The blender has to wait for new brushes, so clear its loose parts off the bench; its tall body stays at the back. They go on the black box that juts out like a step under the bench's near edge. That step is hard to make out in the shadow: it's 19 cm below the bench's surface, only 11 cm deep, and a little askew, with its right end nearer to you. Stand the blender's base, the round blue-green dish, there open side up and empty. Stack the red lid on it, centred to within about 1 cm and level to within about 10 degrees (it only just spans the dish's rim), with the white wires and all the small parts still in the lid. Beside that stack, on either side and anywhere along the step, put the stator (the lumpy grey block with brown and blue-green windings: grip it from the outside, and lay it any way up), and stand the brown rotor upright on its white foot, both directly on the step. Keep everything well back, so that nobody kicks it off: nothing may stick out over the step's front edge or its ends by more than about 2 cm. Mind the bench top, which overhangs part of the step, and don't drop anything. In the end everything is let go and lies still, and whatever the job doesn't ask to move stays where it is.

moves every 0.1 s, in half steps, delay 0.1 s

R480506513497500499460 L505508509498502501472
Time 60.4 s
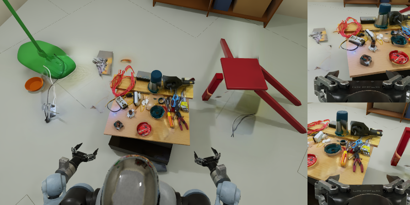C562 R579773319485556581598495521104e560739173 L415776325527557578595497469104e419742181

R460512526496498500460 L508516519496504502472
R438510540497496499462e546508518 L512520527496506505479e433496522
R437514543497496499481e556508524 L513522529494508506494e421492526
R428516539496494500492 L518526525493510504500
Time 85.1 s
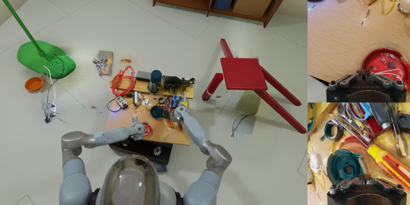C562 R524831398463587533564550441003e589742293 L477832368492594534598500522002e402735311

R496460488 L500432500
R492448484 L496416497
R488456486 L495432491
R489472488 L494458489
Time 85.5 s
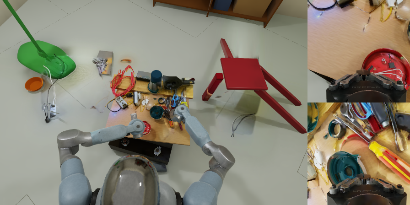C562 R524824395463587533564550441003e592741291 L477818368493594534598500522002e399730312

R494482489 L492478486e483464511
R498486492 L493480490e486458516
R497488495 L492480498
R497490495 L494488494
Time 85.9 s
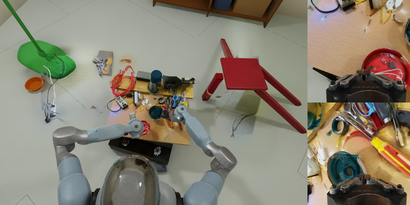C562 R523822393463587533564550442003e594741290 L475814365493594534598500522002e397725313

R498490496 L494490494
R500490496 L494490494e493466513
R500490496 L495490496e495460516
R500490496 L494488501
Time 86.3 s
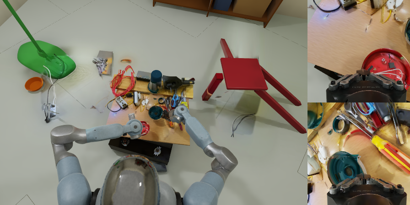C562 R522820392463587533564550442003e594741290 L475812364493594534598500522002e395722314

R499494498 L495494498
R500496500
hold
hold
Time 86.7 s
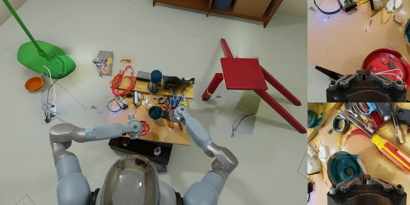C562 R522820392463587533564550442003e595741289 L474812363493594534598500521002e395719315

hold
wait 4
R492500477500500500490 L490500494500504500490
R482502453 L479500486500506500499
R471502434 L472500481500508500499
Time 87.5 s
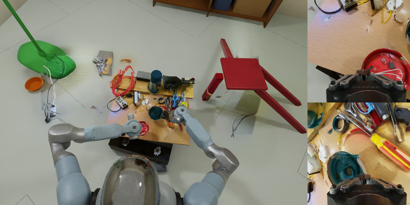C562 R522819389463587534563550441003e596741287 L473812363493594534598500520002e393719315

R466502428 L475500479500510500499e468470490
R468502427 L473500478500512500499e468466492
R475502450e505516468 L482498487500508500499
R475502450e503518467 L481498485500508500499
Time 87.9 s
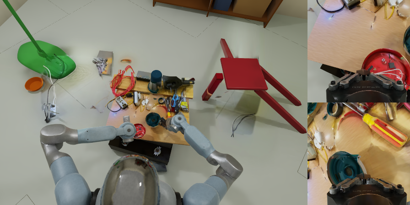C562 R517820376463587533564550441003e600743280 L467812359495594534599500514002e387714312

R472500443 L480498484500510500499
R465500426 L469500480500510500499
R478500451 L484500486500506500499
R477502449 L483500484500506500499e481480490
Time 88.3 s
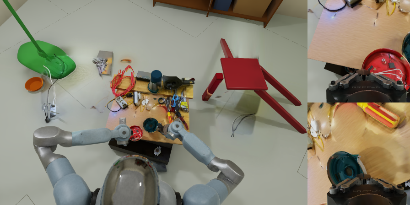C562 R512820365463587533563550441003e601745274 L462812356497594534600500509002e381712308

R478502442 L480498484500510500499e476478485
R468504424 L467498481501510502499
R475502450e499516469 L482500487500508500499
R478502451e496518468 L483500484500508500499
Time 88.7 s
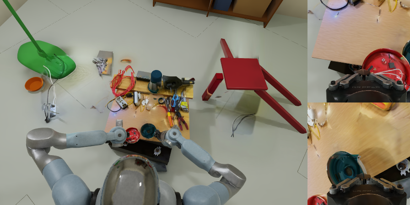C562 R508821354463587533564550441003e603746269 L458812352499594534600500504002e377709305

R472500443 L477500483502510499499
R464500424 L470502478500510500499
R477500449 L482500483500506500499
R478504451 L484502488500508500499
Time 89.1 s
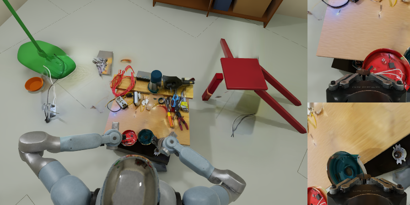C562 R503821343463587533564550441003e602749263 L453812349501594534600500498002e372706299

R476506443 L481504485500512500499
R466510423 L469508480500512500499
R475506450e493514470 L481504485500508500499
R477526465e483522473 L484508486498508501499
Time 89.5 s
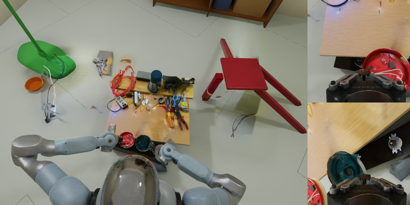C562 R499822332463587533564550441003e602750258 L448813346503594534600500491002e367704295

R471544470 L484512488500512500499
R467562459 L474516485500512500499
R480540472 L484510488500506500499
R487546493 L484516488498504501499
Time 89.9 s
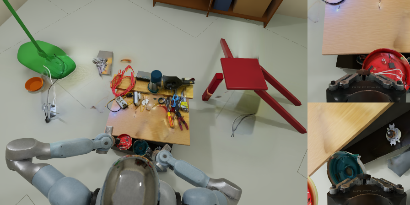C562 R494831325463587533564550441003e598755254 L444815344506594534599500484002e364703290

R486560512 L484524488
R485578506 L474532485498504501499e489510476
R492554502e474520489 L481522490e492510481
R497552511e475520491 L486524494
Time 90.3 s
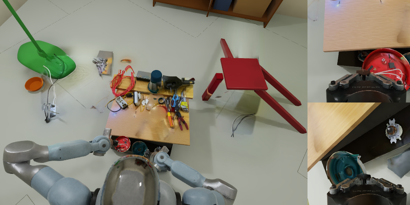C562 R492841327463587534564550441003e594758254 L441818342507594534598500482002e363703288

R496560522 L490530498500502500499
R501574527 L484538495500504500499
R503552519 L488528495
R505548522 L489528497
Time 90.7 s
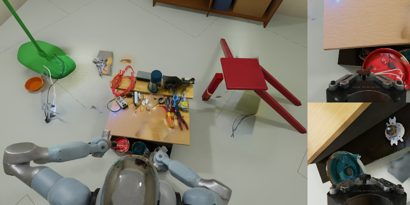C562 R492853331463587533564550441003e589761255 L439824341508594534598499480002e363705286

R504554532 L494532501500502500499
R507566539 L490540498
R507548526e472514506 L492528498
R506544520e471514502 L493526499498502501499
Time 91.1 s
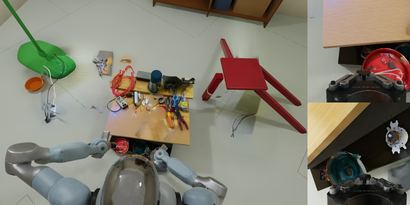C562 R493863337463587533564550441003e584764257 L438829341508594534598499479002e363707287

R501544518 L496526502
R504548516 L493528499e504518498
R504538516 L496524497501502502499e503518496
R502530512 L499518498
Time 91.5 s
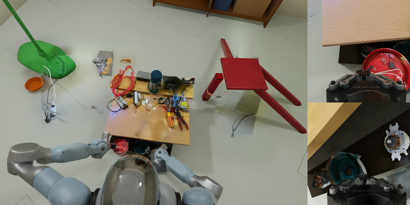C562 R493871340463587533564550441003e580765258 L437834342508594534597500478002e364709287

R500524509 L500514500
R498516508 L498510501
R496514505 L498510501
R495512503 L500510500500502500499
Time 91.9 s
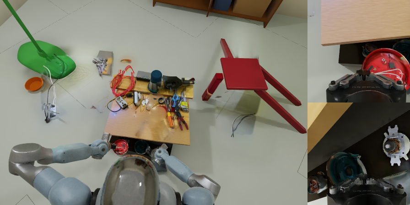C562 R494875342463587533564550441003e578766260 L437835342508594534597500478002e364710287

R496514500 L499510498
R496512500 L498510496
R496512500 L499510498
R495510503 L500508500
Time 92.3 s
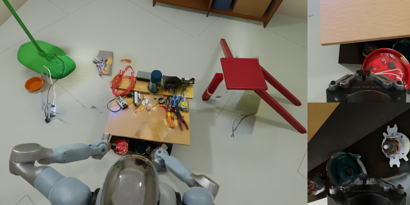C562 R494877342463587533564550441003e576767260 L437836342508594534597500477002e365710287

R495506503 L499506498
R494502501 L499504498
R496500500 L501504497
R496500500 L499504498
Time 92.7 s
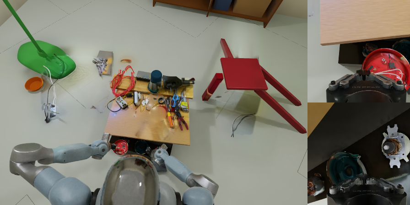C562 R494878342463587533564550441003e576767260 L436837342508594534597500477002e365711288

R496500500 L499504498
R496500500
R497500499
R497500499
hold
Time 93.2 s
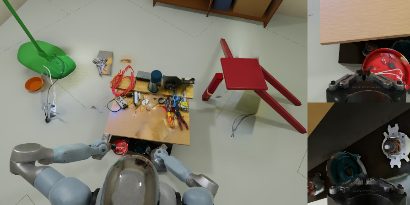C562 R494878342463587533564550441003e576767260 L436837342508594534597500477002e365711288

R499500498500500500519 L512508496
R500498500500500500519 L521516493
R504488495500500500515 L535528488
R510478490 L538536486
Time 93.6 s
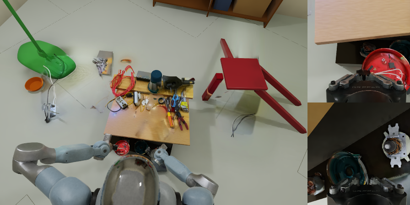C562 R493878342463587533564550442018e576766260 L440839341508594534597500477002e367713290

R521460480 L543538484
R528446471 L542538485
R524438464 L537534485
R520440457 L533530485e522538504
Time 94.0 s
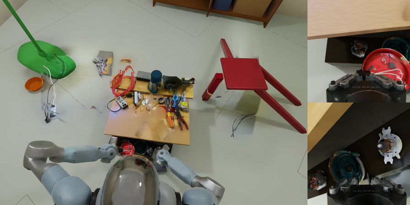C562 R498870338463587533564549441020e583764256 L449846339509594534597500476002e373720294

R518446457e540482451 L526526489e518534499
R519448456e539482450 L529526491
R520448453 L528524494
R519452456 L526522493
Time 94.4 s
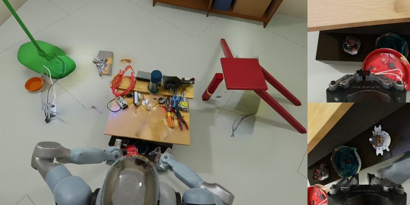C562 R503858328463587533564550441020e592760247 L456852336509594534597500476002e378727295

R510468472 L514514497
R508474477 L512512496
R513478477 L511512499
R515478476 L514512497
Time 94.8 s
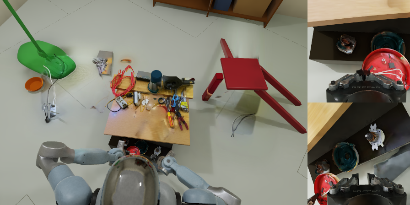C562 R504853323463587533564550442020e597757243 L458855335509594534597500477002e381730296

R510480481 L508508498
R510484485 L508506498
R509488486 L506506499
R508490489 L504504500
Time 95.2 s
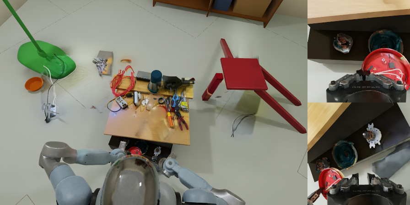C562 R506849320463586533564550442020e600754241 L461857334509594534597500477002e383732297

R509492491 L503504501
R509492491 L503504501
R509492491 L504504500
R507492492 L504504500
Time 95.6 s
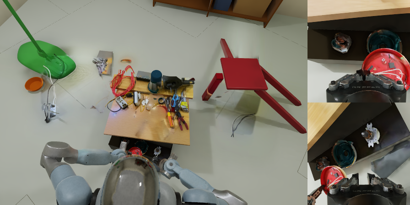C562 R506848318463586533564550442020e602753240 L462858334509594534597500477002e383733297

R504496495e501500488 L502502499
R505500497e499502489
hold
hold
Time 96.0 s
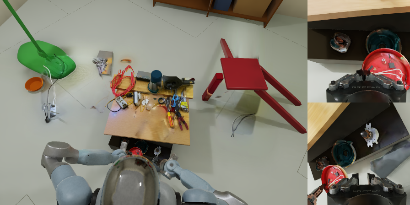C562 R507847318463587533564550442020e602753239 L462858334509594534597500477002e384733298

hold
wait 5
L510508519
L520516537
L528524556
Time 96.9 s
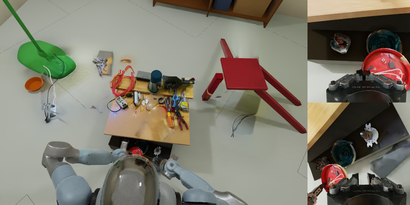C562 R507847317463587533564550441020e602753238 L464860337509594533597500476002e387735299

L527526567
L523524565
L517524552e533522507
L512528539e528522501
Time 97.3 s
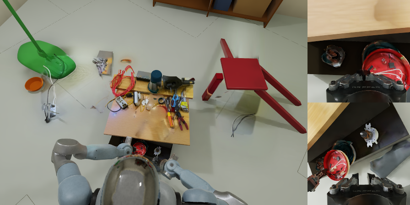C562 R507847317463587533564550441020e602753238 L469864347509594534597500476002e393738302

L510528527
L509522520
L505518518
L506514515
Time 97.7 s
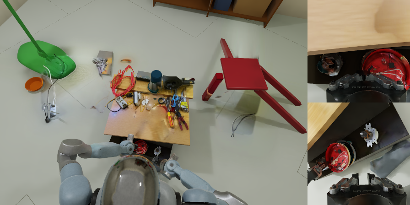C562 R507847317463587533564550441020e602753238 L471869352508594534597500477002e398741303

L504512512
L504506507
L501508502
L502512499
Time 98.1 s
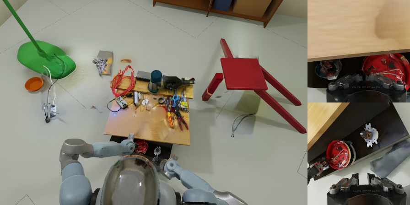C562 R507847317463587533564550441020e602753238 L472870354508594534597500477002e400742304

L502514499
L501514502
L500510500
L500504500
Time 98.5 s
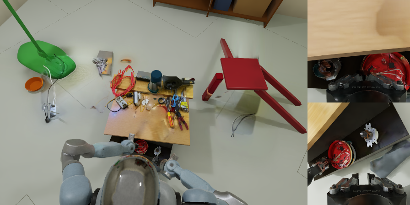C562 R507847317463587533564550441020e602753238 L472873354508594534597500477002e402743303

hold
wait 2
L500500500500502500521
L500498500500502500521
L498488496498500501517
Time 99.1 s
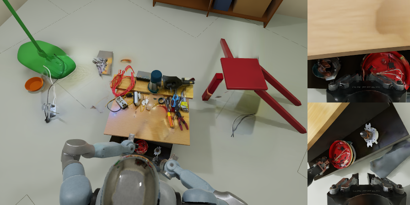C562 R507847317463587533564550441020e602753238 L472873353509594534597500476011e401743303

L497476495500500500505
L500456487
L498442479
L497428465
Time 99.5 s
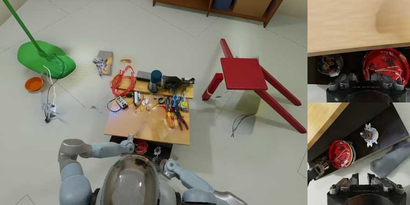C562 R507847317463587533564550441020e602753238 L470868351507594534597501476021e397740303

L496420454
L497418447e442480468
L498418445e446482463
L503452462
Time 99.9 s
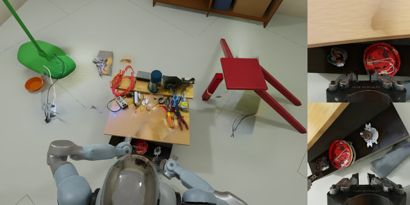C562 R507847317463587533564550441020e602753238 L467853343507594534597501477021e388735300

L508484482
L504498495
hold
hold
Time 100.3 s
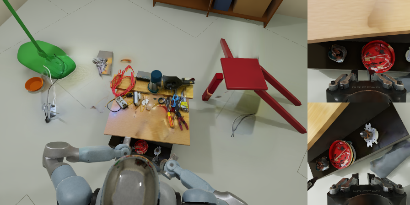C562 R507847317463587533564550441020e602753238 L468849340508594534597500476021e384734297

hold
hold
hold
hold
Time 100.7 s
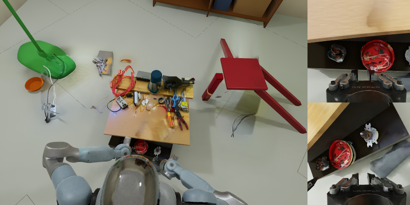C562 R507847317463587533564550441020e602753238 L468849340509594534597500476021e384734297

hold
hold
hold
hold
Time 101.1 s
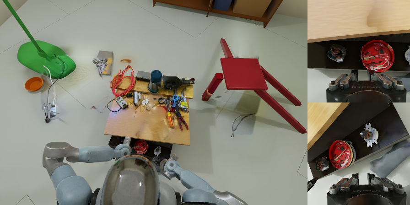C562 R507847317463587533564550441020e602753238 L468849339509594534597500476021e384734297

hold
hold
hold
hold
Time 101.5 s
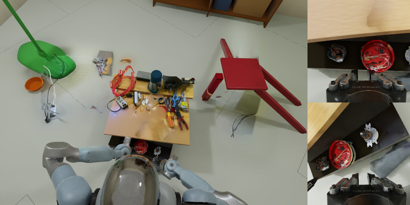C562 R507847317463587533564550441020e602753238 L468849339509594534597500476021e384734297

done
